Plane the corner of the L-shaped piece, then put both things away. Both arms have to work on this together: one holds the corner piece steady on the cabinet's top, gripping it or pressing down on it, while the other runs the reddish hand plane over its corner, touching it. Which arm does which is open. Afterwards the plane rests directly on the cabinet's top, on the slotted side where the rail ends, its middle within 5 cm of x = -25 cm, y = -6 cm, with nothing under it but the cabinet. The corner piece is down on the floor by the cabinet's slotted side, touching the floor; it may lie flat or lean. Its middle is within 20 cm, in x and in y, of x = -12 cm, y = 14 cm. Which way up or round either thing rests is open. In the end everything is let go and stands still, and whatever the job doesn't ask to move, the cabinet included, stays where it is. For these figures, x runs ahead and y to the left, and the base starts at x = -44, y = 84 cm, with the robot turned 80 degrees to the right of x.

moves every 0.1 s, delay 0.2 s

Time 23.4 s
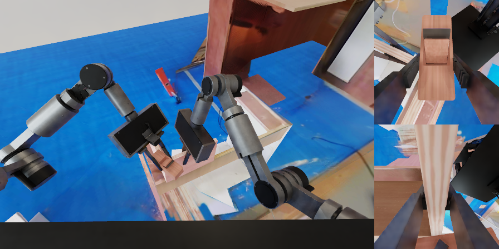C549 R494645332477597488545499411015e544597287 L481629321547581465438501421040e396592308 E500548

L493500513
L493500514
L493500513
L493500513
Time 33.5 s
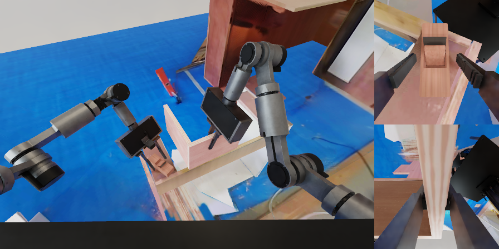C549 R516627337478597487544499410015e554594296 L470659340546581464438500422059e401592308 E500548

L495446494503514502500
L494446493503514501500
L493448490502515501500
L492447489502514502500
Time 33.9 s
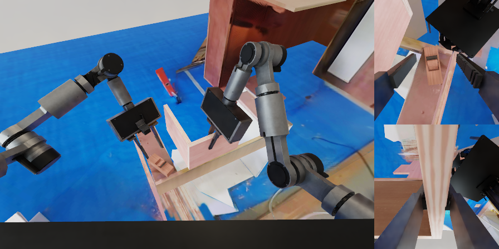C549 R516627337478597487544499410015e554594296 L468636338537583459426501433059e401581313 E500548

L493447490503514502500
L492448490503515502500e516473505
L495470494502508501500e512487502
L499493498
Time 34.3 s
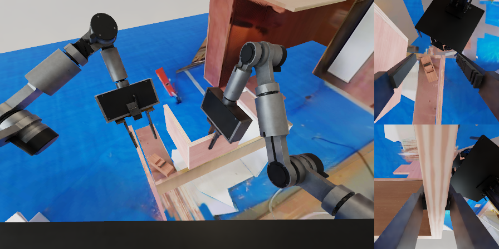C549 R516627337478597487544499410015e554594296 L465613333526586455413500451059e404569317 E500548

hold
hold
hold
R485502486e490505490
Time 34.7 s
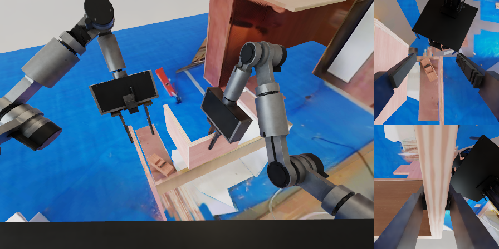C549 R516627337478597487544499410015e552594295 L464608332523586455410501456059e407566317 E500548

R452504456e467510469
R430501432e453510453
R444497441e463505460
R475497473e484501482
R496499495
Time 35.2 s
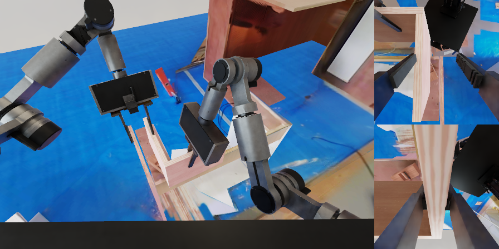C549 R496627317477597487545499411015e541597284 L464608332523586455410501456059e407566317 E500548

hold
hold
hold
L502505498500500500480
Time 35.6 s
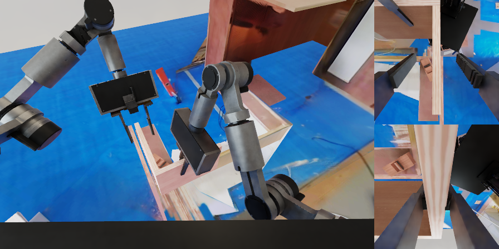C549 R492627314478597487544499410015e538597281 L464608332523586455410501456059e407566317 E500548

L503510495500500500480
L503512494500500500489
L502508496
L502508496e507514497
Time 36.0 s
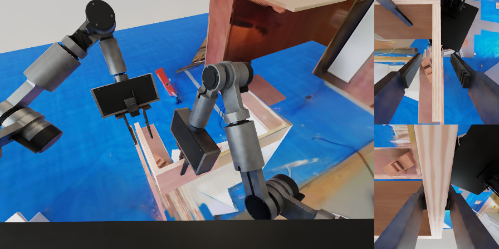C549 R492627314478597487544499410015e538597281 L465611330523586455410501456042e407569317 E500548

L502510495e508517496
L502510494
L502509496
L502508496
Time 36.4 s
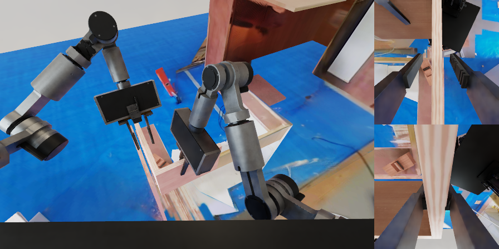C549 R492627314478597487544499410015e538597281 L466615328523586456411501455040e408574315 E500548

L502507496
L502507497
L501506497e505509497
L501505497e506510496
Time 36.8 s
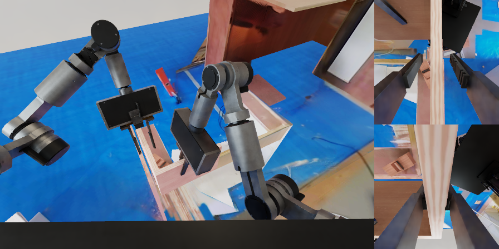C549 R492627314478597487544499410015e538597281 L467618327523586455410501456040e408578314 E500548

L502505497
L501504498
L501503499
L501503499
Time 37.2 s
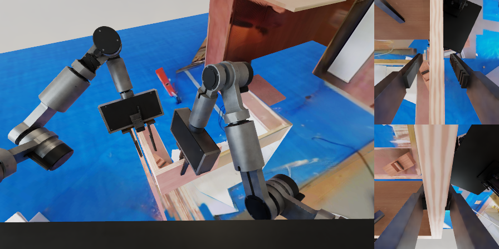C549 R492627314478597487544499410015e538597281 L468620326523586455411501455040e409581313 E500548

L501504498
L500504498
L500503498
L501503499
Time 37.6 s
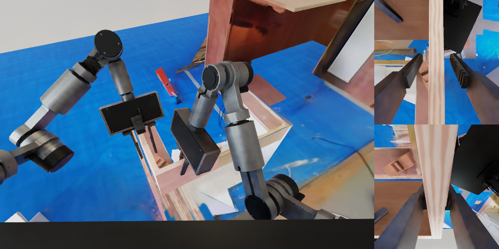C549 R492627314478597487544499410015e538597281 L468622325523586455410501456040e409582313 E500548

L501503499
L501503498
L501503498e505506497
L501503499e505506497
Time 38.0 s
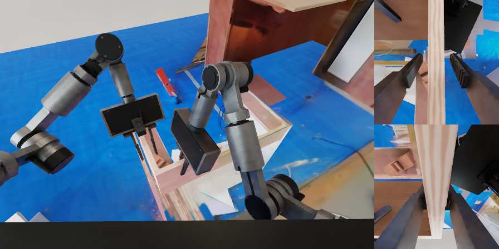C549 R492627314478597487544499410015e538597281 L468623324523586455410501456040e409584312 E500548

L501503498
L500503498
L500502499499500500460
L500500500500500500460
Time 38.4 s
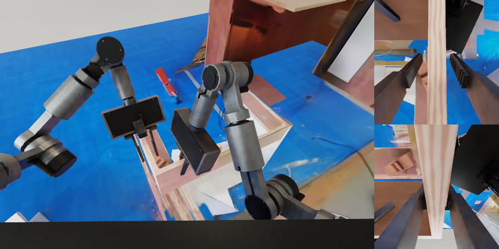C549 R492627314478597487544499410015e538597281 L469624324523586455411501455040e410585311 E500548

L500500500500500500470
L500500500500500500483
L500500500500500500485
L500500500500500500485
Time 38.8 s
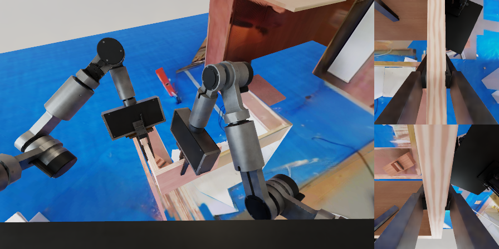C549 R492627314478597487545499410015e538597281 L469625323523586455411501455015e410586311 E500548

L500500500500500500485
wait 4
R500500500500501500531
R499500500500501500531
R500500500500500500524
R500500500500500500510
hold
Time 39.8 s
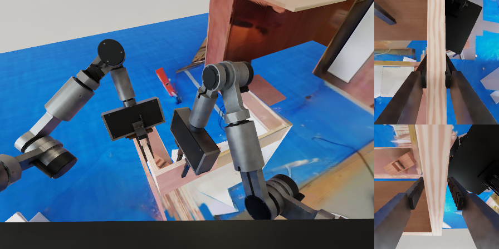C549 R492626314477597488544499410040e538597281 L468625323523586455411500455015e410586311 E500548

hold
hold
R505484505500500500515
R510469509500500500515
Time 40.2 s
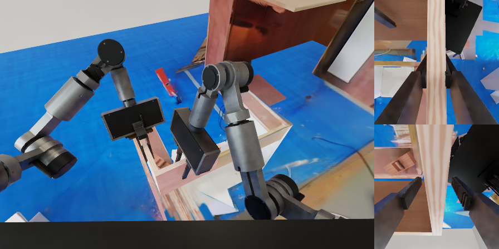C549 R492626314477597488544499410045e538596281 L468625323523586455411500455015e410586311 E500548

R511465511501500500507
R511464511
R506479507
R501495502
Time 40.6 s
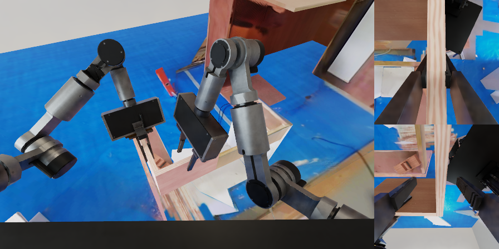C549 R496614318477597489544500410060e538590287 L468625323523586455411500455015e410586311 E500548

hold
hold
L497500501499498500490e497502499
L486501503497494498490e486507497
L470503505495488496490e471515493
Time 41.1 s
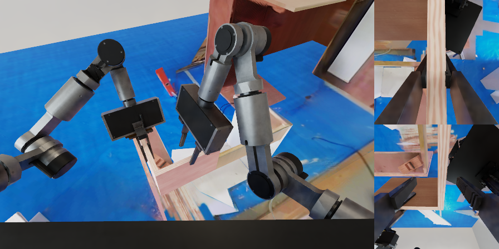C549 R497611319477597489544501410060e539587289 L468625323523586455411500454015e409587311 E500548

L454505507493483496490e459521488
L440506508492479496490e450523482
L428506507493476496490e443523475
L417504503495473498490e439520467
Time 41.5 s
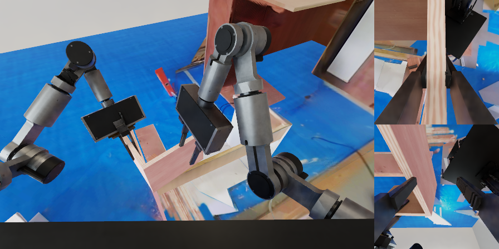C549 R497611319477597489544501410060e539587289 L453626326538580454422501437015e396593306 E500548

L410502498497473500490e438515462
L407498492499474503490e440508459
L409494487501475505490e445502457
L416490483502478507490e451496459
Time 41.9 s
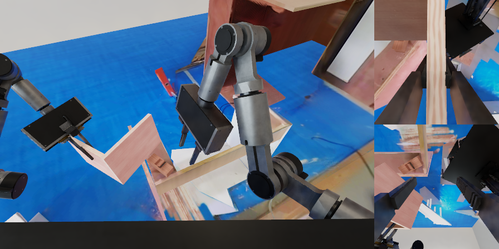C549 R497611319477597489544500410060e539587289 L418626327556577468452498412015e371600293 E500548

L427487480502481509490e459491463
L441486482503486509490e468490469
L457488485503490507490e477491477
L477493491501494504490e488494487
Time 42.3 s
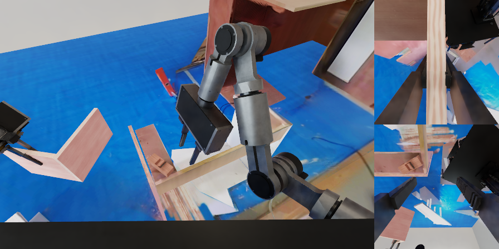C549 R497611319477597489544500410060e539587289 L384621320554583489482498402015e352599277 E500548

L491498496e495497495
hold
hold
hold
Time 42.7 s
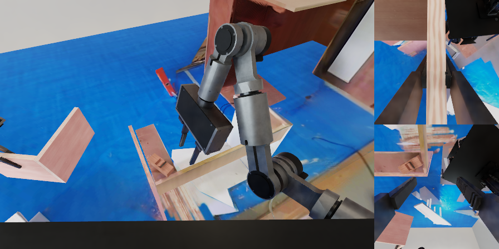C549 R497611319477597489544500410060e539587289 L375619317550586494489500401015e346597271 E500548

hold
L501501502e500501500
L505505505500498498490e502503499
L509510510500496497490e503506498
L513515515499494496490e505508498
L517520519498493494490e506510498
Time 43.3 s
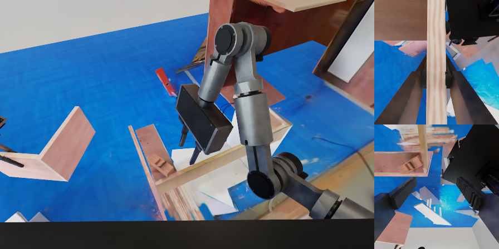C549 R497611319477597489544500410060e539587289 L377620318552586495491500400015e347598271 E500548

L520526522497491493490e508512497
L521532524497489493490e509515495
L522539526497488493490e511517494
L522545526496487494490e512518493
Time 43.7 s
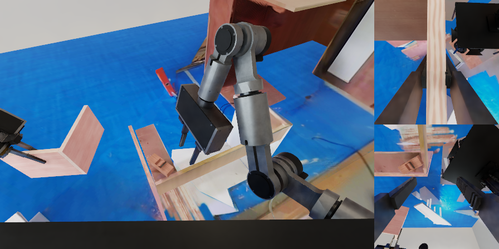C549 R497611319477597489544500410060e539587289 L384630327559580500504497400015e350602270 E500548

L522551525496485495490e513518491
L520558524496484496490e514520489
L519565519495485497490e516520489
L518570514495485498490e517520488
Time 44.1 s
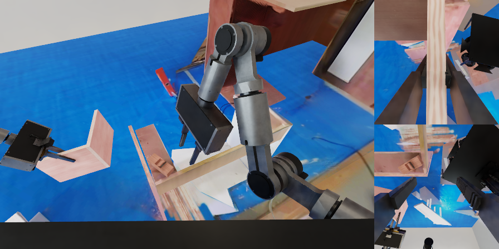C549 R497611319477597489544500410060e539587289 L393651339565575509525491403015e355610266 E500548

L516574509496484499490e517520485
L515577503496485501490e518520483
L514579494496486503490e518518483
L513578487497487504490e519518481
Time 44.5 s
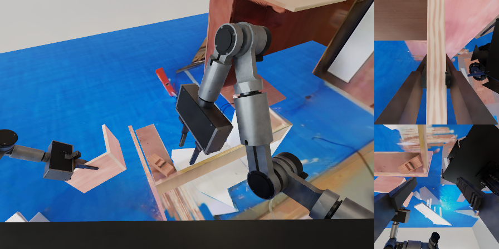C549 R497611319477597489544500410060e539587289 L400682345563575520546484413015e362618261 E500548

L512577481497488505490e519517481
L513573474497490505490e519515481
L512568469498492506490e519513480
L512562466499493506490e519512480
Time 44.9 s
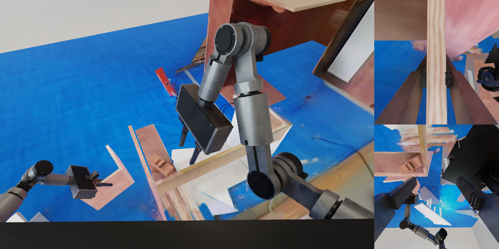C549 R497611319477597489544500410060e539587289 L405715339553580528563484424015e370625253 E500548

L513556464500494506490e518511480
L513549463501495506490e517509480
L514541463501497505490e516508481
L514535465501498504490e515506484
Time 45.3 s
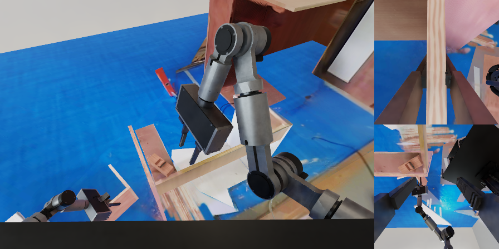C549 R497611319477597489544500410060e539587289 L410741325542585532572491431015e378630245 E500548

L514529468502498504490e514505485
L513522471502499503490e512504486
L512517475501500502490e510503489
L510512482501500502490e508502492
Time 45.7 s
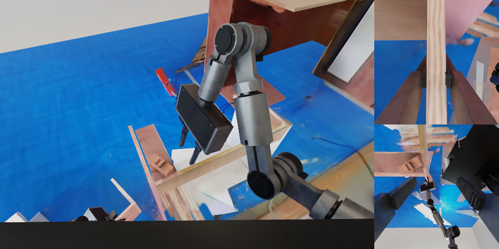C549 R497611319477597489544500410060e539587289 L416755310535587536575497434015e384633238 E500548

L507508487e506501493
L504504492e504501496
L502501498e501500498
hold
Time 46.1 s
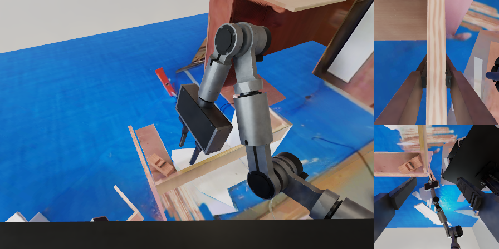C549 R497611319477597489544500410060e539587289 L419760303533587537575499434015e387634235 E500548

hold
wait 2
R501505504503500502500 L500506500
R501509508507500504500 L500511500
R502511508507500504500 L500511502
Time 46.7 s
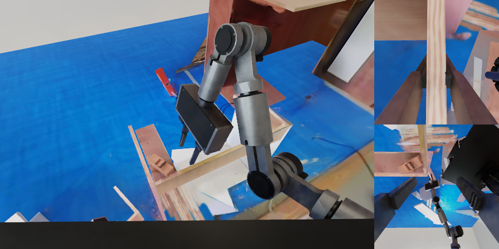C549 R497611319476597490544501410060e539588289 L420761302533587537575499434015e388634235 E500548

R502511508507500503500 L500512503
R502511508507500503500 L500512502
R502511508507500504500e510521498 L503511502e512508506
R502511508508500504500e511522498 L500511503500497500490e513506513
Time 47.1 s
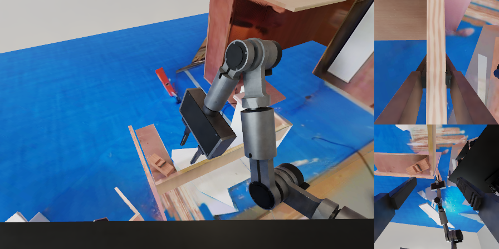C549 R498615322471596500544513411060e541595286 L418766302532587536574501432015e389634244 E500548

R501508505505500502500 L500510498501501501490
R501508504504500502500 L505508500e509504514
R502510507506500503500 L502510503e502509508
R502512508507500504500 L501513501
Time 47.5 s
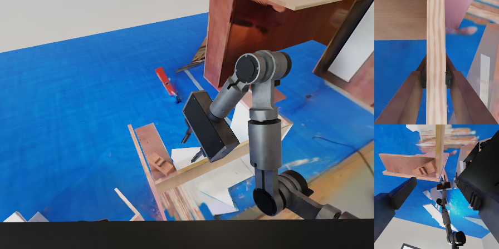C549 R498617325467594509543524413060e544600284 L419768303532587537575501434015e395634248 E500548

R502512509508500504500 L501514501
R502512509508500504500 L500514501
R502513508507500504500 L500513501
R502513508507500504500 L501514500
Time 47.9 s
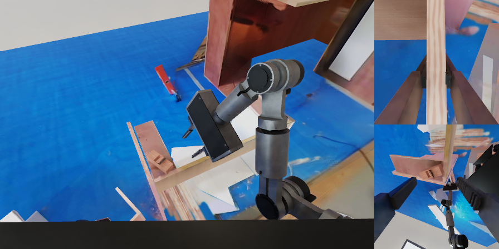C549 R499616329461590520541536416060e547604283 L420768303532587538575501434015e396633250 E500548

R502512508507500503500e511525498 L501514500
R502512508507500503500e512524498 L500513500
R502511508507500503500 L500512501
R502510506506500503500 L501511500
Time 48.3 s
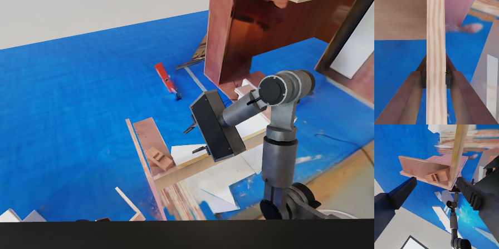C549 R499615333456585529539547421060e550608281 L420768304532587538575501434015e396633250 E500548

R501508505505500503500 L501509500
R501508505504500502500 L500508500
R501507505504500502500 L500508500
R501507504504500502500 L501508501
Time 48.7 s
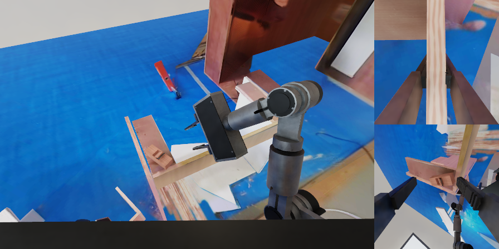C549 R500614336453580537536556425060e553612278 L420768304532587538575501434015e396633251 E500548

R501507504504500502500 L500507501
R501506504503500501500 L500506500
R501505503503500501500 L500506500
R501503502 L501504501e501505500
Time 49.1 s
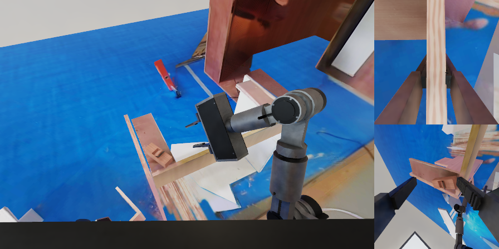C549 R500614337451576541535561429060e555615276 L420768304532587537575501434015e396633251 E500548

R501504502502500501500 L500504500
R500503502 L500504500
R500504502502500501500 L501504501
R501504503 L501504500
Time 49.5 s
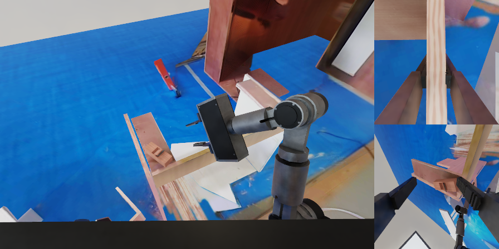C549 R501614338449574544534564431060e556616275 L420768304532587537575501434015e397633253 E500548

R501504502502500501500 L500504501e499506494
R500503502503500501500 L500504500e499506494
R500504502502500501500 L500505498
R501504502502500501500 L500504500
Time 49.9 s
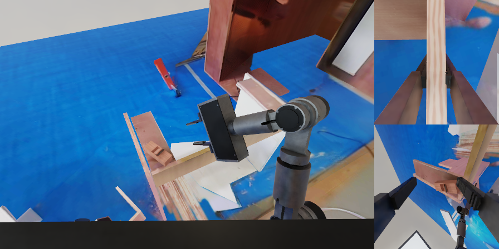C549 R501613340448572546533567433060e557618274 L420768304532587538575500434015e397633253 E500548

R501504502502500501500 L500504500
R501503503502500501500 L501504501e499506494
R501504503502500501500 L501504501e499506494
R500503501 L500504498
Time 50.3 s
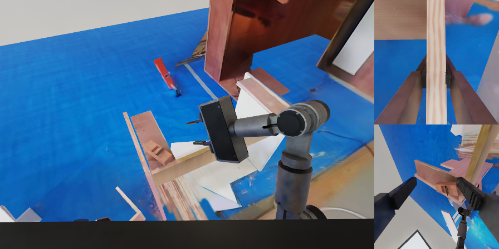C549 R501613340447570549531569435060e558619272 L420768304532587538575501434015e397633253 E500548

hold
hold
hold
hold
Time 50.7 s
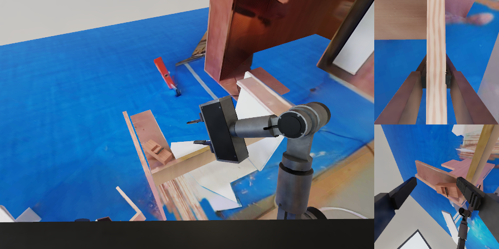C549 R501613341447569549531570436060e558620272 L420768304532587537575501434015e397633253 E500548

L500501500
L500503499
L500503500
L500504500
L500504500
L500504500
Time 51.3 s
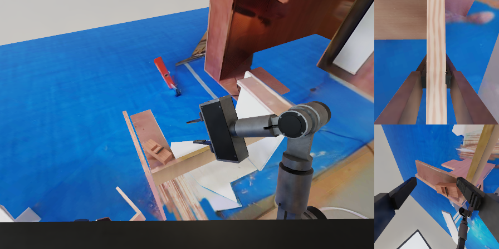C549 R501613341446569549531570436060e558620272 L420768304532587537575501434015e397633253 E500548

L500504499
L500504499
L500500500
L500500500
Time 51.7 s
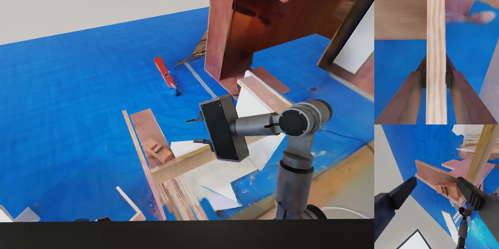C549 R501611341446568549531570436060e558619273 L420768304533587538575500434015e397633253 E500548

R500497500 L500498503
L499499499
L499501495
L499501496500501500530
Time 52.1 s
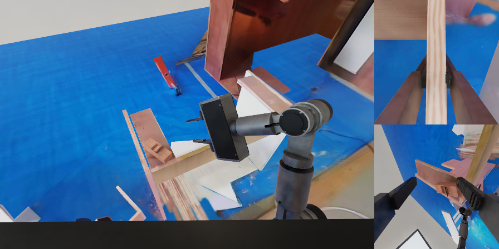C549 R501611341446568549531570436060e558619273 L421767305533586538576500434015e397633251 E500548

L499501499500500500530
L499501500500499500523
L500501499500500500510
hold
